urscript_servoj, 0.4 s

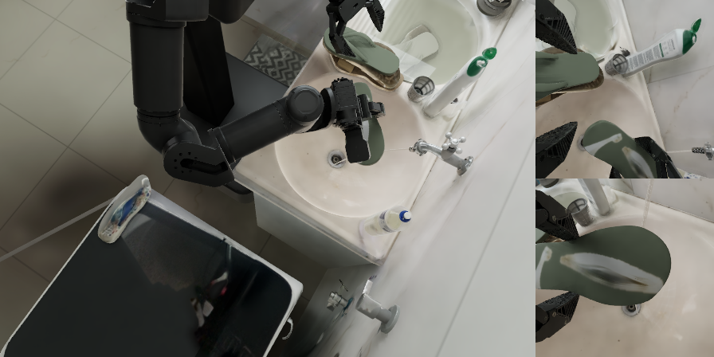R joints -25 -41 53 -117 -142 -16 -64, 387 -35 93, 20 43 -88, -73 -54 -43, 71. L joints 19 32 -21 -153 55 65 60, 312 126 151, 72 -6 -69, -23 -96 -17, 95. Camera 377 -528 996, -13 23 -96, 85 52 1
servoj([-0.4425, -0.7087, 0.9329, -2.0440, -2.4773, -0.2724, -1.1235]) # right
rq_move(63) # right
servoj([0.3401, 0.5650, -0.3627, -2.6696, 0.9543, 1.1343, 1.0497]) # left
rq_move(0) # left

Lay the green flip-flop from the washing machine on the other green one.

rq_move(97) # right
servoj([-0.0801, 0.7656, -0.8351, -2.6164, 0.6755, 1.1899, 0.7185]) # left
